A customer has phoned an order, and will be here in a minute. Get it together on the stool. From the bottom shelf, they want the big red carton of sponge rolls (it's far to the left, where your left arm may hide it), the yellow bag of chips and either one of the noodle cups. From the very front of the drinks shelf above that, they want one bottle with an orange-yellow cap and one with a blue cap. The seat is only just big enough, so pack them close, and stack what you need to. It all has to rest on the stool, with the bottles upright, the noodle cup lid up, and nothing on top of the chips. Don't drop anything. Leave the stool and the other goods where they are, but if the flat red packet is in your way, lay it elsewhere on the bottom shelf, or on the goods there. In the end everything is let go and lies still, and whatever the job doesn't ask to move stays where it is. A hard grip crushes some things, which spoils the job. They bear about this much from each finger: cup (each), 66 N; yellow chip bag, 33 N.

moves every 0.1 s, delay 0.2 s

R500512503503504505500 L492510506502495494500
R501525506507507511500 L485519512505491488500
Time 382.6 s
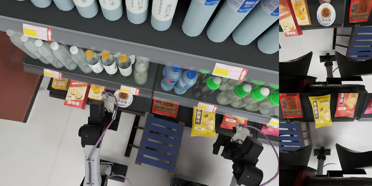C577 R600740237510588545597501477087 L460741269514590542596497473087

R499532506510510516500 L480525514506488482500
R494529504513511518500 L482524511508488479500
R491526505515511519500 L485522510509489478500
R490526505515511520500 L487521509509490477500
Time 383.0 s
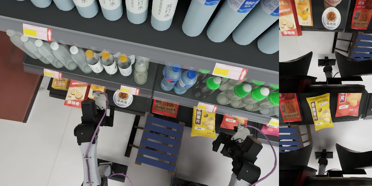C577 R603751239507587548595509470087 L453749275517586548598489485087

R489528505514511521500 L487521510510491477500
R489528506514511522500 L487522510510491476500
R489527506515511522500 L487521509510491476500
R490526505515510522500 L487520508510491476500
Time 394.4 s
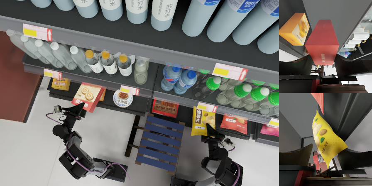C577 R605808265511526596497596474087 L423770295538499592498400500070

L537495488500513502490
L543493486500514502490
L536494488501512502490
L535495488501512502490
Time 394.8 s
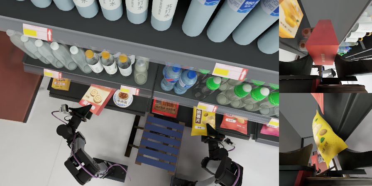C577 R605808265511526596497596474087 L434766291549500587498400501070

L536497487500512501490
L542496485500514501490
L534496488500512501490
L534497487500512501490
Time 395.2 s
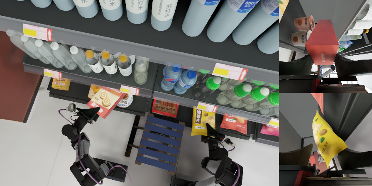C577 R605808265511526596497596474087 L446762286559500580499400500070

L535498486499512501490
L541498484499514501490
L533498487501512501490
L533500486501512501490
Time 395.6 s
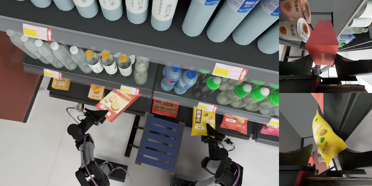C577 R605808265511526596497596474087 L460759281570501571499400502070

L535502485499512500490
L540500483498514500490
L531501487499511500490
L531502487500512501490
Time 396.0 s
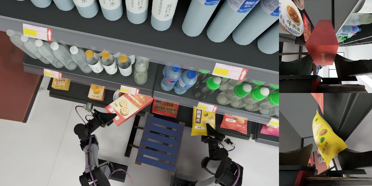C577 R605808265511526596497596474087 L470758276578500562500400501070

L534504486500513500490
L539504482500515501490
L529504487499511500490
L529506487500511501490
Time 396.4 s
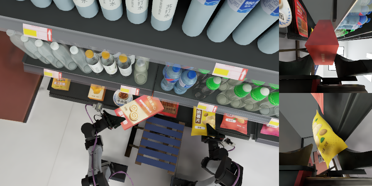C577 R605808265511526596497596474087 L482756271587500550500400501070

L531509487500511501490
L534511486500512501490
L526510490500510501490
L520511494500507501490
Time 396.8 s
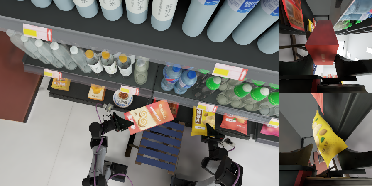C577 R605808265511526596497596474087 L492757265593501537500400501069

L516514497500505501490
L515516498499505501490
L513517499498504501490
L510516500498503501490
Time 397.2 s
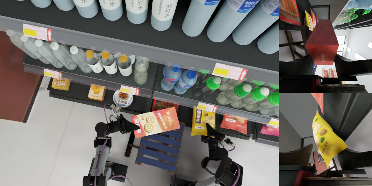C577 R605808265511526596497596474087 L499758260596500527501400499069

L507513501
L505514503
L504516504
L503518504
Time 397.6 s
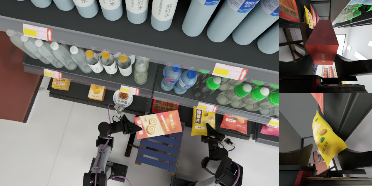C577 R605808265511526596497596474087 L502760259597500523501400499069

L503519503
L503515503
L503512503
L502510504
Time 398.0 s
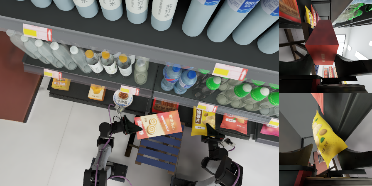C577 R605808265511526596497596474087 L502763259597501524501400499069

L502510504
L502510503
L501507503
L501504501
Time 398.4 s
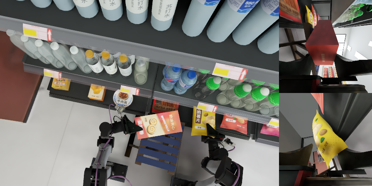C577 R605808265511526596497596474087 L503764259597501524501400500069

hold
hold
hold
hold
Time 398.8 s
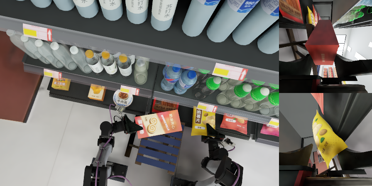C577 R605808265511526596497596474087 L503765260597502524502400500069

R500500500500500500492
R500500500500500500492
R500499501501500499484
R500497501501499499484
R500498500501499499484
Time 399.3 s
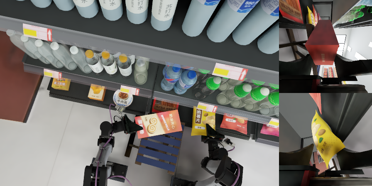C577 R605808265511527596497596473078 L503765260597502524502400500069

R500496500502499499484
R500484497501499499484
R501473494501500499492
R501458490502499499492
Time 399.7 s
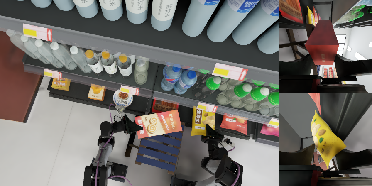C577 R605809265511528595496596472070 L503765260597502524502400500069

R501451486504499498492
R501450482504499498490
R500452480504498498490
R497467484503498498490
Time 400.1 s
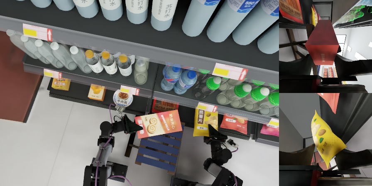C577 R606798263512529595495596471070 L503765260597502524502400500069

R496481490503497498490
R495495494501497499490
R496499494
R497498495
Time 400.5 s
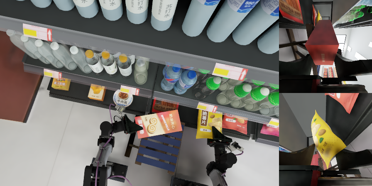C577 R607788260512527596497596473070 L503765260597502524502400500069

R497497495
R497498495
R497499496
R498501497
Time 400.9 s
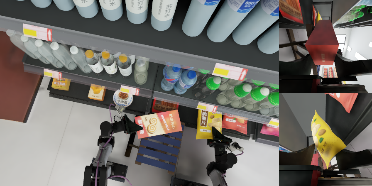C577 R606788260511527596498596473070 L503765260597502524502400500069

hold
hold
hold
hold
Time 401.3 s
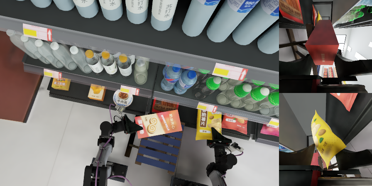C577 R606788259510526596498596474070 L503765260597502524502400500069

hold
L500500500500501500519
L500501500500501500519
L500500500500501500515
hold
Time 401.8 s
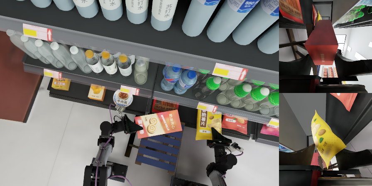C577 R606788259510526596498596474070 L503765260597502524502400501079

R496489495500498500490 L486498498
R492478489499496500490 L473498495501500498500
R489465486501493499490 L466500494503499498500
R488458487503492497490 L465503492503499499500
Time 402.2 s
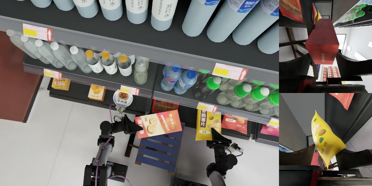C577 R604787256509530595495595470070 L500765259597501524501400499087

R488455488504491496490 L470512496504496501500
R489450489505490495490 L474517502508493503500
R488448488505490495490 L479523509514491506500
R486448487505490494490 L481525513518490509500
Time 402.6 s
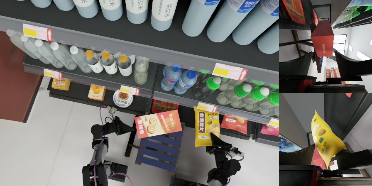C577 R600780250503533594494594467070 L491766259596499528501400493087

R483448486505489494490 L484526516521490511500
R482449485505489494490 L485526518523489513500
R487459491505491495490 L488521516518491510500
R485460490505492495490 L488520517517490511500
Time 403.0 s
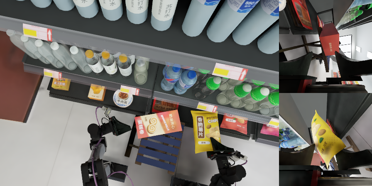C577 R594767243495534594496594466070 L486774262594501535510403476087

R481461487503491497490 L488521518516490511500
R483464488504492496490 L489519516514490510500
R480461490505491495490 L488519517514490511500
R474463488503490496490 L487519517515490512500
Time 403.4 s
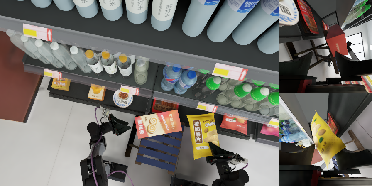C577 R589760239490534593498594466070 L484779266591503541520409464087

R474465489503489497490 L487519516514491512500
R469465491505487495490 L487520516513491512500
R462468493504484496490 L486519517514491513500
R462471494503484497490 L486518516512491512500
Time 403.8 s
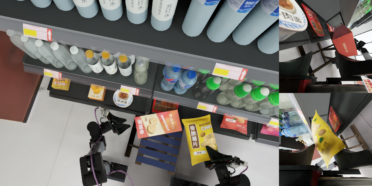C577 R582752234484534593501594466070 L482784269588506547531417453087

R461472499503483498490 L485519517514490514500
R460474503502482498490 L483519518515490515500
R467478504501485498490 L485517515512491513500
R470482511500488499490 L484518515512491514500
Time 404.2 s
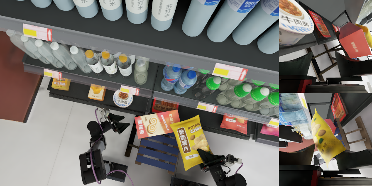C577 R569745232468533589511595469070 L480790273585509553542428445087

R469486517499488500490 L483518516513491515500
R473487517498490501490 L484517514511491514500
R474489521498492501490 L483516514511492514500
R471490525499492500490 L482516514511492514500
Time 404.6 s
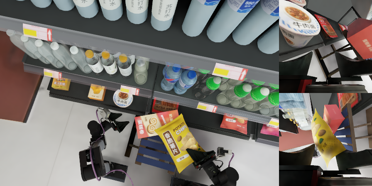C577 R556742233451533581519594473070 L477794277580513559554442439087

R470491525499491500490 L483516514511492514500
R471494529498493500490 L482516514511492515500
R472494533499493500490 L482516514511492515500
R471494534500493500490 L482516514510492515500
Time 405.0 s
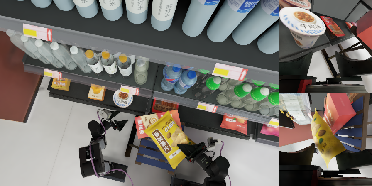C577 R545743240439535571523594473070 L474799281575515565564458436087

R473494534500495500490 L483516514509492515500
R476495532500496500490 L484515513509493514500
R480494529501498500490 L485513513508493513500
R483493526502498501490 L486512511506494511500
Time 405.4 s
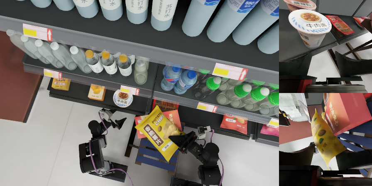C577 R537745248434537565526593474070 L471803285570518569571472435087

R487492521 L488509509505495508500
R489493518 L489508509505496508500
R490493516501500500490 L490509510505496508500
R490493516 L490508511505496508500
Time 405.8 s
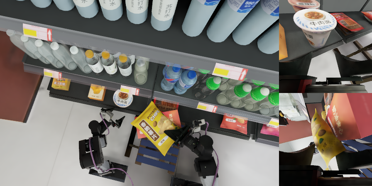C577 R532747255431537563527593475069 L468807287565519573576484437087

R491494516501500500490 L490508511505496508500
R491496515 L491506512505496508500
R491497515501500501490 L491506512505496508500
R491498515 L491505513505496507500
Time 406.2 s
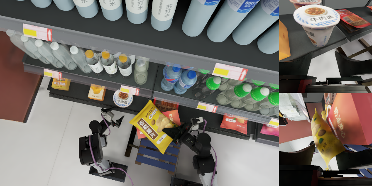C577 R530747256431537562527593475069 L466809288563521575577491437087

R493498513 L492502511504497506500
R495497511 L493500509503497504500
R495496510 L494499508502498503500
R495496510 L495499508502498502500
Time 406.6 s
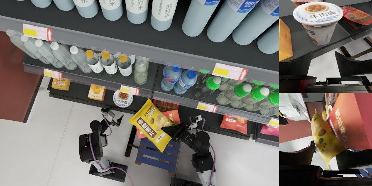C577 R529747258430536562527593476069 L465811290561522577579497438087

R495496510 L495498508502498501500
R495496510 L496499507
R497497507 L496499505
R499497505 L498500503
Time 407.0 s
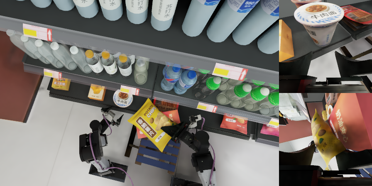C577 R529747259430536562527593476069 L465811291560521577579499439087

R500497503 L498500502
R500497502
R500498501
R500498500
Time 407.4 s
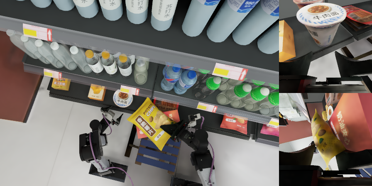C577 R528747260430536562527593476069 L464811292559521578580500440087

hold
R499498499
hold
hold
hold
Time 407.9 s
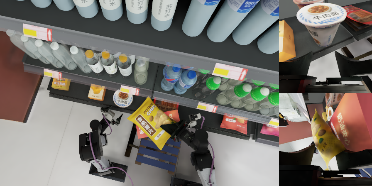C577 R528747261431536563527593476069 L464811292559521578580500440087

hold
R500500499500499500519
R500500499500499500519
R500501499500499500512
R500502499
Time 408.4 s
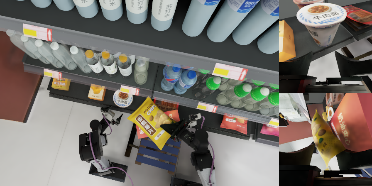C577 R528746261431536563526593476080 L464811292559521578580500440087

R510502490 L506501507501500499500
R521503482 L511503515502500499500
R530503474 L515506519501500498500
R533503470500500498500 L516507519501499497500
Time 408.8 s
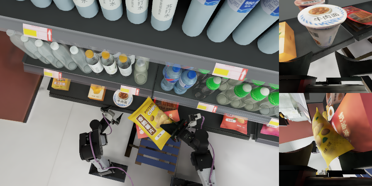C577 R529746260430535562526593476086 L465811293559519578580501440087

R534505472500501498500 L514505518501498497500
R535505476500503498500 L512505516499498497500
R535505482500505499500 L510503513499498498500
R530504486500506499500 L508501512
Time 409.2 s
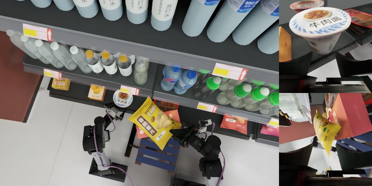C577 R540743254433535565525594475086 L470812300560516578579502439087

R525504489499505499500 L507501509
R515506491499503499500 L504501506
R513504493500503499500 L504503504
R513501493500503499500 L504504504
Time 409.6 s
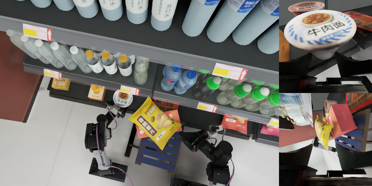C577 R551742251439536570523593473086 L473812304560514578579502439087

R514500493500504499500 L504504504
R512499494500503499500 L504504503499499499500
R510497495501503499500 L504504502
R510496495502502499500 L504503502
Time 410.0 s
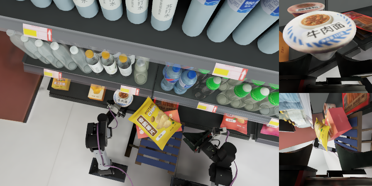C577 R555742250441537572522593470086 L473812305560514579579501439087

R510495495502502499500 L504502503
R510495494502502499500 L505501503
R507496495 L504502502
R504497495 L503502501
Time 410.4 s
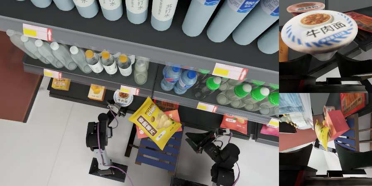C577 R558742250443537574521593470086 L474812306560513579580501439087

R501497495 L502503500
R501498495 L503503500
R501498495 L503503500
R501498495 L502502500
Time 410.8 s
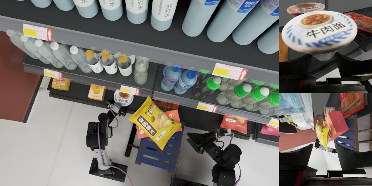C577 R559741250444536574520593470086 L474812306560513579580501440087

R501499497 L501502499
R501500498
hold
hold
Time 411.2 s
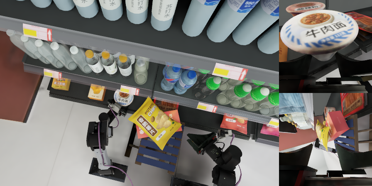C577 R559740249444536575521593471086 L474812306559514579580501440087

hold
hold
L502500502
L504500504
L505499507
